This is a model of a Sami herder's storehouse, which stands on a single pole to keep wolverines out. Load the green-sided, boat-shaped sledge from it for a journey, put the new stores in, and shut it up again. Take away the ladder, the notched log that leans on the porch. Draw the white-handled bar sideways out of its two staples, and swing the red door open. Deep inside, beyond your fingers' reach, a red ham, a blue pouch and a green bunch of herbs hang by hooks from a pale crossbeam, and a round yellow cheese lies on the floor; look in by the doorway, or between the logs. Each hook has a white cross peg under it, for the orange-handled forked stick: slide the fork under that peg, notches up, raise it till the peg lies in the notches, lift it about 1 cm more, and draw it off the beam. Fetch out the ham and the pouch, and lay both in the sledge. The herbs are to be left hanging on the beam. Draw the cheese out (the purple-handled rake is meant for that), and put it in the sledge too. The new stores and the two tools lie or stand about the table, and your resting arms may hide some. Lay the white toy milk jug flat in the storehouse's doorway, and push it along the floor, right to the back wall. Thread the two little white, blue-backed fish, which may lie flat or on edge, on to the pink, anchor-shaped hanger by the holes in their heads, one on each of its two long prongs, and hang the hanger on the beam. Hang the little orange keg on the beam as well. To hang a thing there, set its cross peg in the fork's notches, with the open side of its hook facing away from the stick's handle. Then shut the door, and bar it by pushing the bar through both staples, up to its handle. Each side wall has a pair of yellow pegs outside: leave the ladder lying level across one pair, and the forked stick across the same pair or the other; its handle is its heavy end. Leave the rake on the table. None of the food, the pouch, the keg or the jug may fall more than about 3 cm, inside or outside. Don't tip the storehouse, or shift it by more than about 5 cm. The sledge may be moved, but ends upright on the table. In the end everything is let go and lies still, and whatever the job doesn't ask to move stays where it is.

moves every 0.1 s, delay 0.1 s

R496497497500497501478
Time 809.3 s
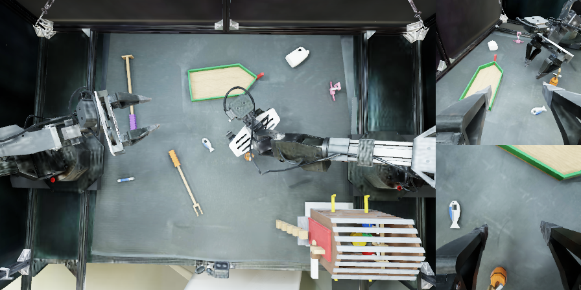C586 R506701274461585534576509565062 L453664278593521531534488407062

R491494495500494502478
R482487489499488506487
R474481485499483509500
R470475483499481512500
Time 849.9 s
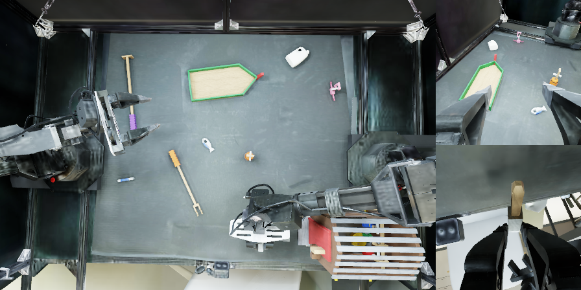C586 R521701187510582444599486498013 L453664278593521531534488407062

R493518511501501512490
R493518511501500511490
R495514511501500507490
R497513509501500504490
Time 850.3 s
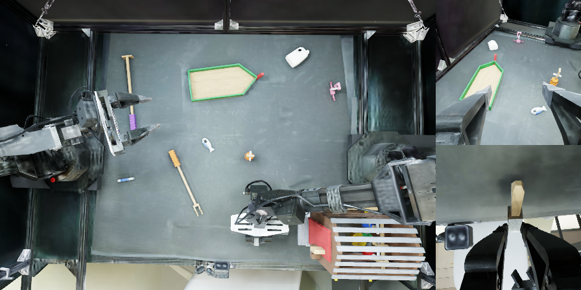C586 R519706188499583444600499497013 L453664278593521531534488407062

R499515508
R500515506
R500514506
R501511507
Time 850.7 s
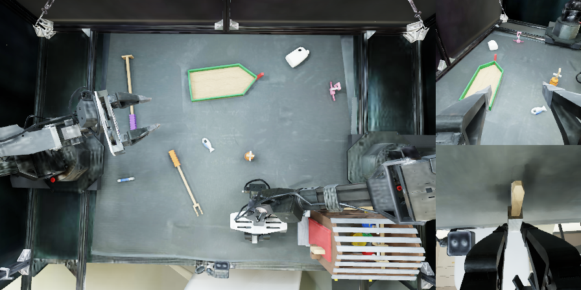C586 R519709189498583444600501497013 L453664278593521531534488407062

R501511507
R501511507
R501513506
R501509506
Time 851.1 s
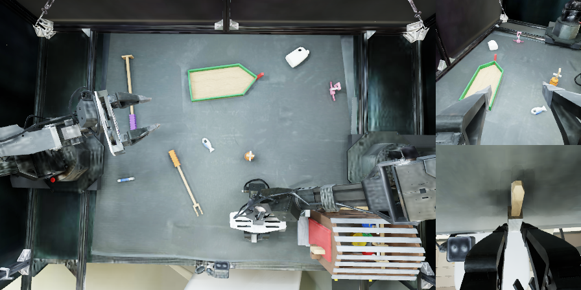C586 R519712189497583444600501497013 L453664278593521531534488407062

R501507506
R501505506
R501505507
R501505507
R501504506
R501504506
R501504506
R501504506
R501504506
R502504506
R501504507
R501504506
R501504506
R501504506
R501504507
R501504506
R501504506
R501504506
R502504506
R501504506
R501504506
R501504507
R502504506
R501504506
R501503506501500501519
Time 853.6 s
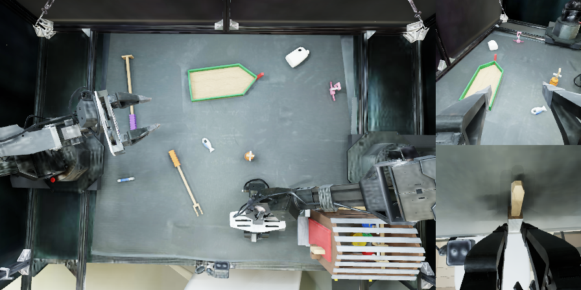C586 R519713189497583444600501497013 L453664278593521531534488407062

R501504506501500501519
R501504506501500501516
R501503506
R501503506
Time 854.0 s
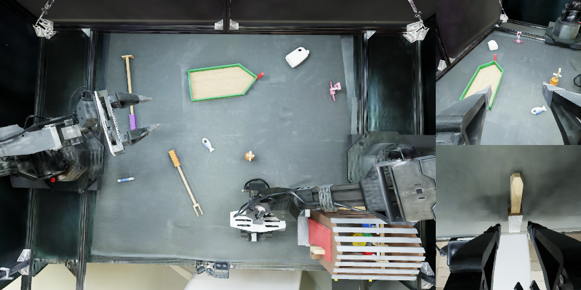C586 R518714189497583444600501496031 L453664278593521531534488407062

R501503506
R501502506
R501503506
R501503506
R501497507
R501493508
R501480510
R500468512500499502500
R502457511501493503500
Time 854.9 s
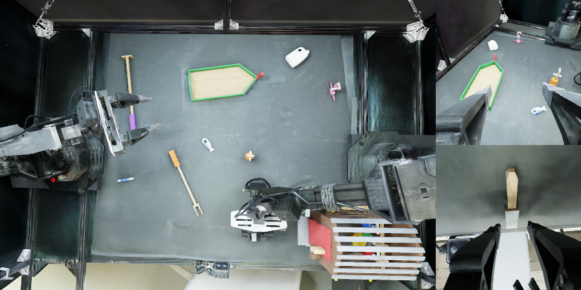C586 R519711190498583444600500496031 L453664278593521531534488407062

R504452511502488503500
R507448508502483505500
R509447508503480505500
R509448507503478506500
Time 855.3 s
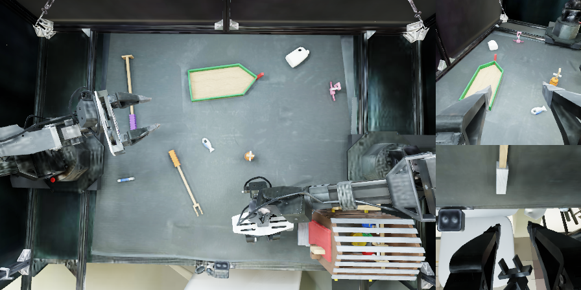C586 R522698191504583444600500508031 L453664278593521531534488407062

R510450506503477505500
R510452505503477506500
R511455504503477506500
R511457503502476506500
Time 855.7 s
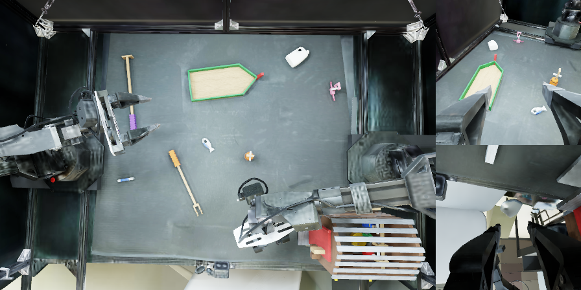C586 R527680193517585450594502535031 L453664278593521531534488407062

R511460503502476506500
R511462503502476506500
R511464504503477505500
R511467503502477505500
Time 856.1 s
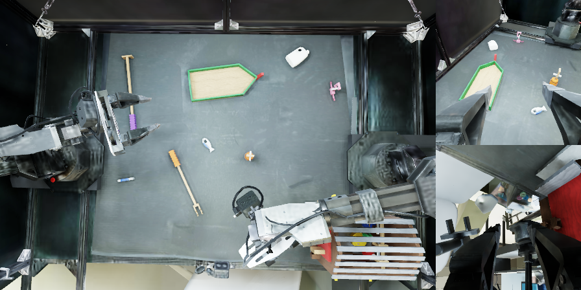C586 R531669193526586456582504557031 L453664278593521531534488407062

R511470503502477505500
R511474504502477506500
R511476504502477505500
R511479504502477505500
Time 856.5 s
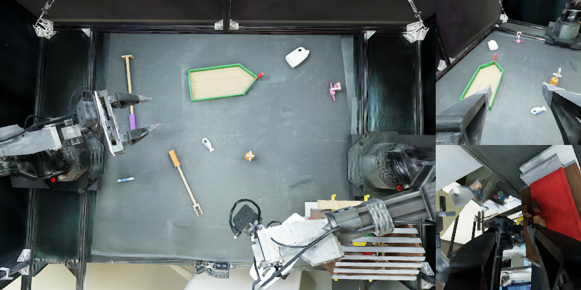C586 R536660194534588467564505577031 L453664278593521531534488407062

R511482503503477505500
R511486503503477505500
R510487503502477504500
R509491503502478504500
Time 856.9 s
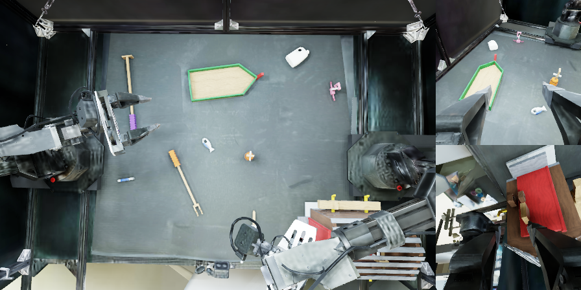C586 R541653195538590480537505593031 L453664278593521531534488407062

R507494504502481503500
R506497503502484503500
R505497503501485503500
R505498503501485504500
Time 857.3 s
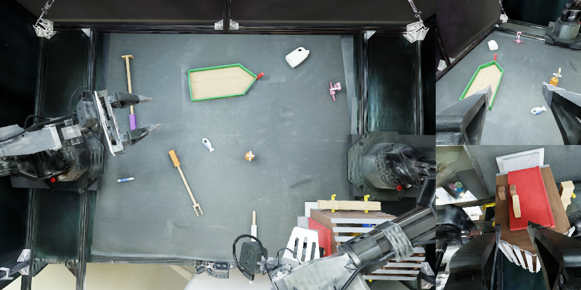C586 R545651196540591490517503599031 L453664278593521531534488407062

R506498502501485504500
R504498502501489503500
R502497503501494502500
R500497504
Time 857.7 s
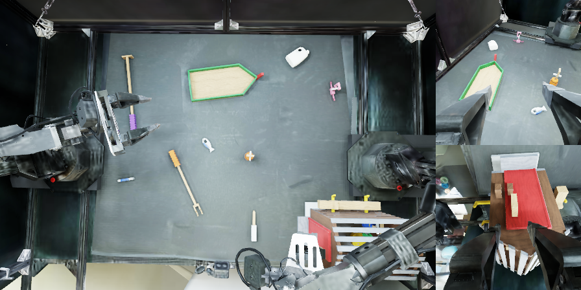C586 R546652196539592497503502600031 L453664278593521531534488407062

R499497503
R499497502
R499497502
R499497502
R499497502
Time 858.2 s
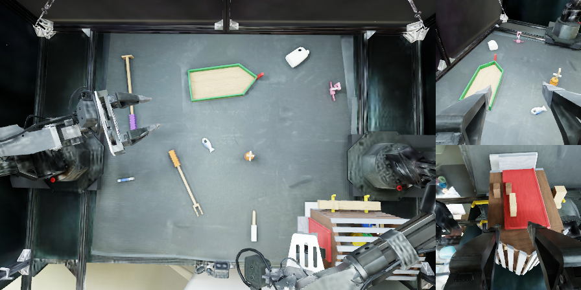C586 R547652196539592498502501600031 L453664278593521531534488407062

R499497501
hold
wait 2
R500502500499500501495
R501505500499500501495
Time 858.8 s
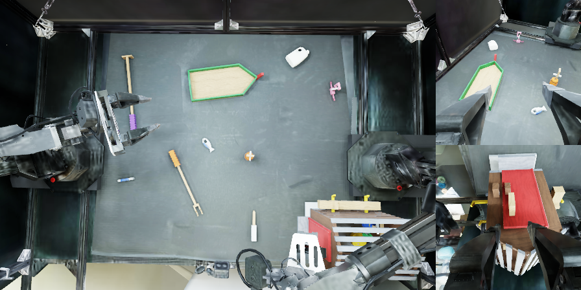C586 R546651197538593498501502600031 L453664278593521531534488407062

R504512501
R507518501
R508521501
R509520500
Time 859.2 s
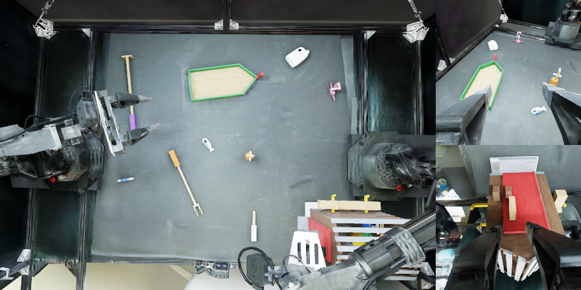C586 R547654197537593497501503600027 L453664278593521531534488407062

R507516500
R506514501
R506513500
R506512501
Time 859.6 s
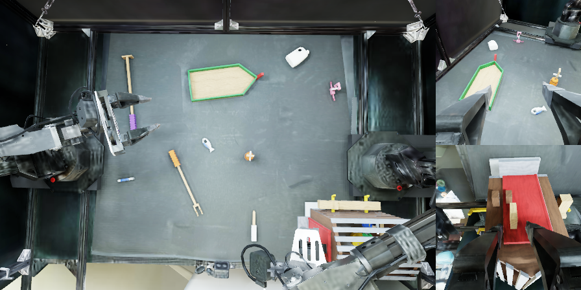C586 R549659197536593497501503600027 L453664278593521531534488407062

R505509501
R504508500
R505509500
R505510500
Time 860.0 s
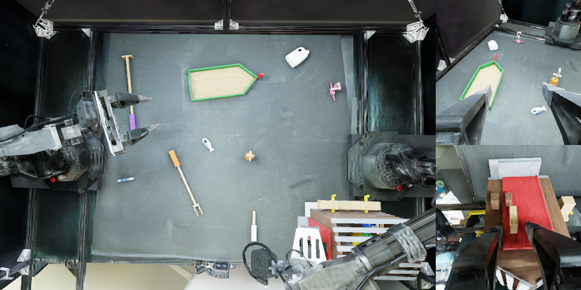C586 R550661197536593497501503600027 L453664278593521531534488407062

R504508501
R503506500
R503504501
R503504501
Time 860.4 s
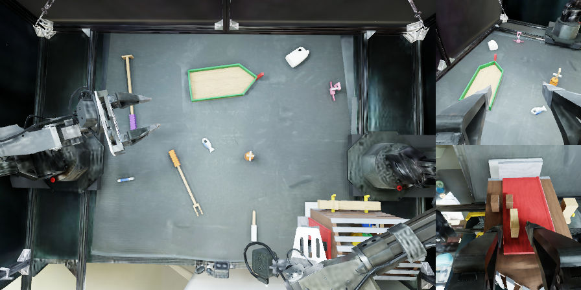C586 R551663197536593497501503600027 L453664278593521531534488407062

R502504500
R502504500
R502504501
R502504501
R502503501
R502504501
R502504501
R502504501
R502504501
R502504501
R502503500
R501502500
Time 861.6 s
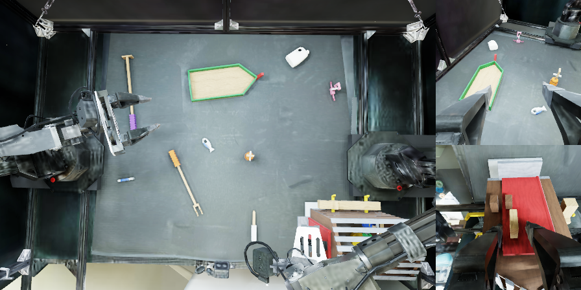C586 R551663197537593497501503600027 L453664278593521531534488407062

hold
hold
hold
R501501500500500499480
R501501500500500499480
